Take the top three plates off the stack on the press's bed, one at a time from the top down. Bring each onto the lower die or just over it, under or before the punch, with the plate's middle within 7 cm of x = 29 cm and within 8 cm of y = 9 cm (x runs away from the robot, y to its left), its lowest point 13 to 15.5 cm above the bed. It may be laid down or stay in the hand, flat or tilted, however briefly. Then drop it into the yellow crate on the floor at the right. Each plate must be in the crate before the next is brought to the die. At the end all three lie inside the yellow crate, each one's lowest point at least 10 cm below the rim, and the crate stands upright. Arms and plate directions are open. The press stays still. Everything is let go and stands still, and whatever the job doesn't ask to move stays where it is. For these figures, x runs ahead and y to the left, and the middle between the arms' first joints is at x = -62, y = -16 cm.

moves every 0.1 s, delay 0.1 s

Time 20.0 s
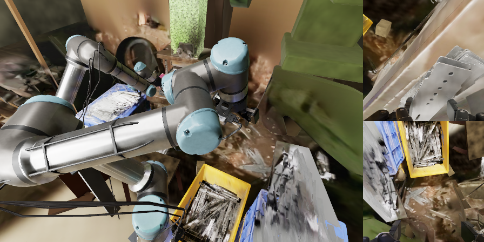C542 R546603364529588538422500562087 L475696547562576521471498596054

L500499500
L500499500
L500500501
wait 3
L500505500
L501509500
L500511500
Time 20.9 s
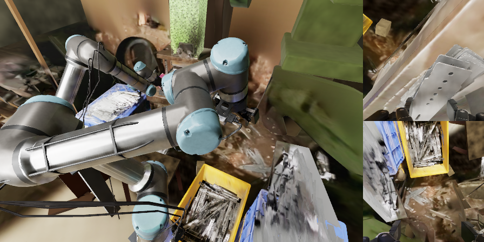C542 R546603364529588538422500562087 L475695547562576521471497596054

L500512500
L500510500
L500508500
L500505500500500500514
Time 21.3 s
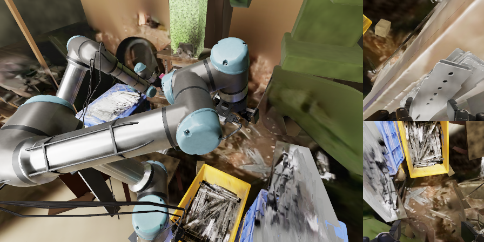C542 R546603364529588538422500562087 L475697547562576521471497596054

L500503500500500500509
L500502500500500500509
L500502500500500500509
L500502500500500501505
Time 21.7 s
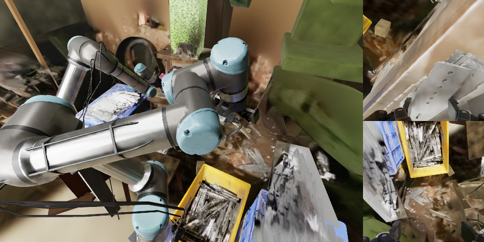C542 R546603364529588538422500562087 L475698547562576521471497596061

hold
hold
hold
hold
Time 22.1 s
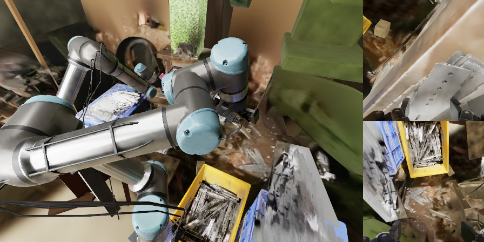C542 R546603364529588538422500562087 L475698547561576521471497596063

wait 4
L500498499500504499500
L500497498500508500500
L500497496500512500500
L500498495500515500500
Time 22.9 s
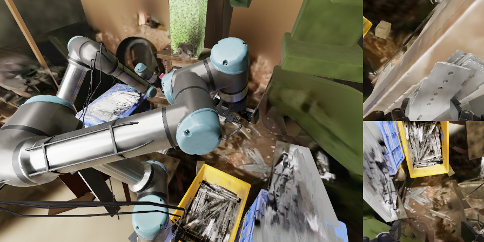C542 R546603364529588538422500562087 L475698547562576519473497596063

L500498496500512500500
L500499497499508500500
L499500499499505500500
hold
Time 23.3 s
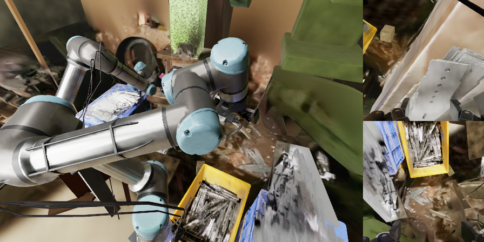C542 R546603364529588538422500562087 L475698546563576513483497599063

hold
hold
hold
hold
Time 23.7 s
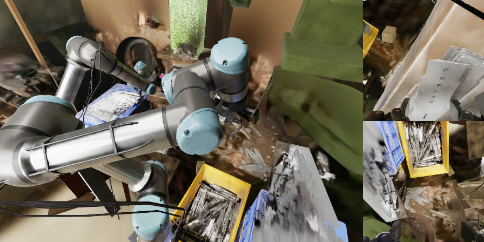C542 R546603364529588538422500562087 L475698546564576511485498599063

hold
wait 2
L501500500500499500481
L501500500500499500481
L501500500500499500481
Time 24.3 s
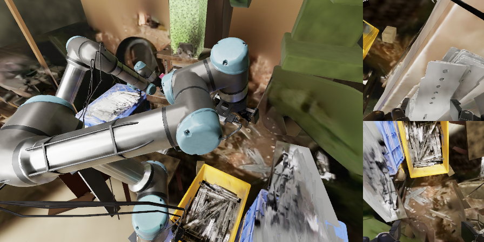C542 R546603364529588538422500562087 L475698546563576511485498599063

hold
L500501499500500500491
L499502499
L499502499
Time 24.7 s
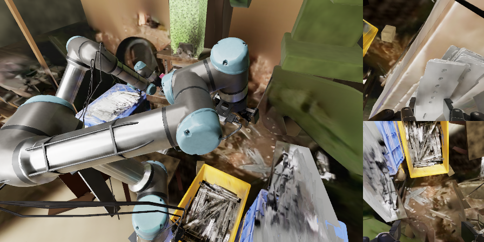C542 R546603364529588538422500562087 L475697546564576512484498599044

L499502499
L499502499
L499502499
L499502499
L499502499
L499500499
L499498499
L499494498
L499492498
L499490497
L499488497
L499490498
L499492498
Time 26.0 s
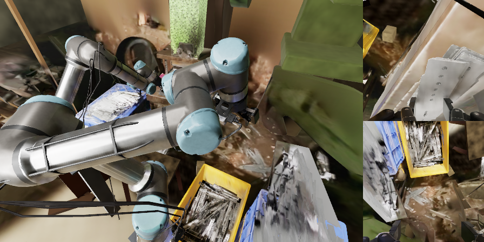C542 R546603364529588538422500562087 L475696545563576512484498599044

L500495499
L500496499
L500497500
L500497500
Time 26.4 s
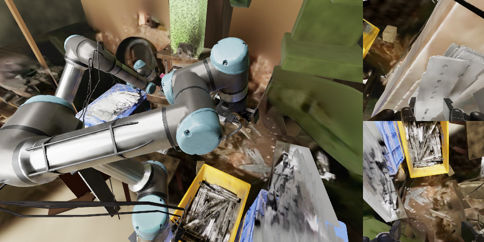C542 R546603364529588538422500562087 L474695545563576512484498599044

L500497500
L500498500
hold
hold
hold
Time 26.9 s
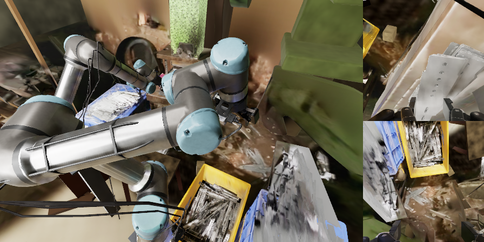C542 R546603364529588538422500562087 L474694545563576512484498599044

hold
L501503501500500500519
L501505502500499500519
L501507503500498500519
L502509503500498500519
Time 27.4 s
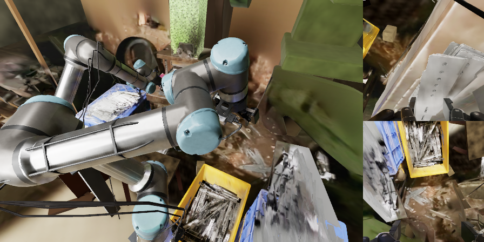C542 R546603364529588538422500562087 L475694545564576512484498599049

L502510503500498500509
L502510502
L501509502
L501508501
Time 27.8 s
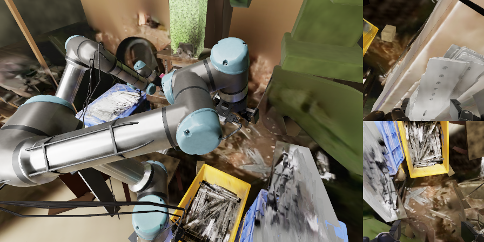C542 R546603364529588538422500562087 L475696545563576513483498599063

L501506501
L501504501
L501503501
L501502501
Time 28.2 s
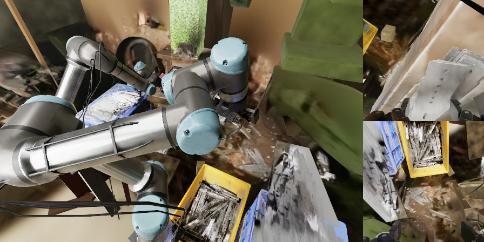C542 R546603364529588538422500562087 L475698546563576513483498598063

hold
hold
hold
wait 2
L500500500500500500481
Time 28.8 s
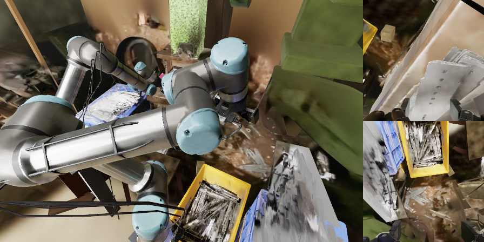C542 R546603364529588538422500562087 L475698546563576513482498598063

L499500500500500500481
L499500500500500500481
hold
L499500500500500500491
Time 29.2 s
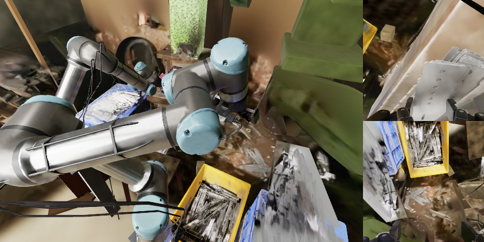C542 R546603364529588538422500562087 L475698546563576513482498598051

L499500499500500500493
L499501499500500500493
L499500499500500500493
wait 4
L500498500
L500496500
L500493500
L500491499
L500489499
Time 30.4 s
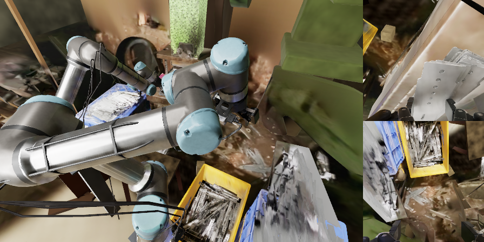C542 R546603364529588538422500562087 L475698546563576513482498598050

L499488498
L499491498
L500493499
L500495499
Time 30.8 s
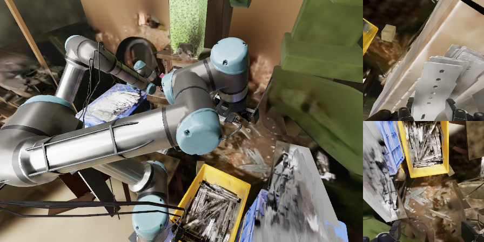C542 R546603364529588538422500562087 L475696545563576513482498598050

L501497500
L501497500
L501498500
L501498500
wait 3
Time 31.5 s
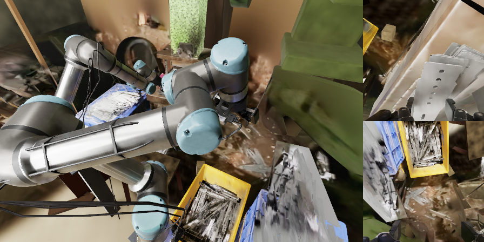C542 R546603364529588538422500562087 L475695545563576513482498598050

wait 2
L498498495
L496496490
L495486480
L495477471
L504460470
L514445471
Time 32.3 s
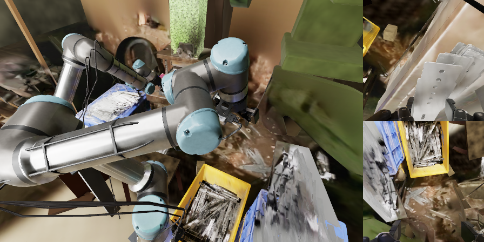C542 R546603364529588538422500562087 L474691541563576513482498598050

L524435475
L531428479
L538436490500495500490
L544446501500492500490
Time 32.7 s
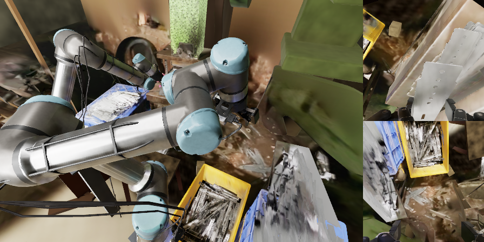C542 R546603364529588538422500562087 L479677535563576513482498598050

L550465515500485500490
L555481526500481500490
L556493532500478500490
L556502535500477500490
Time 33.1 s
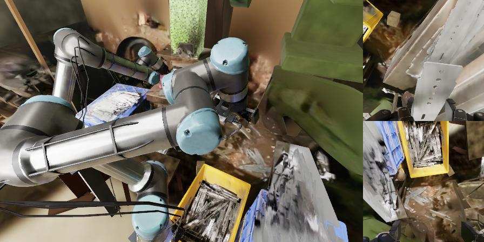C542 R546603364529588538422500562087 L490667537562576520472497596050

L547504530500481500490
L537505525500485500490
L525505517500490500490
L515504510499494500490
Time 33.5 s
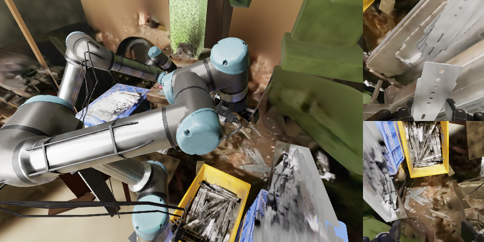C542 R546603364529588538422500562087 L502667545558576530457497590050

L508504505499497501490
L504503503
L501503501
L501503501
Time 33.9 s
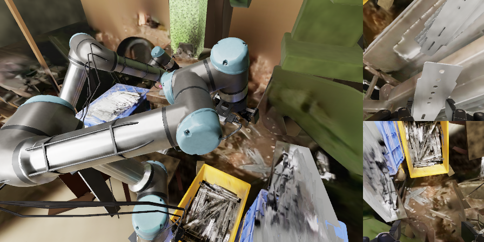C542 R546603364529588538422500562087 L505667547556576532453498588050

L500503500
hold
hold
hold
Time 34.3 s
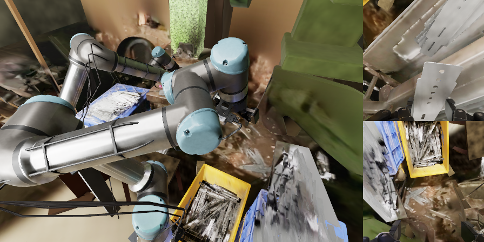C542 R546603364529588538422500562087 L505668547556577532453498588050

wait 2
L500499494
L500499488
L501498471500502500490
L502496456500503500490
L503495434499505500490
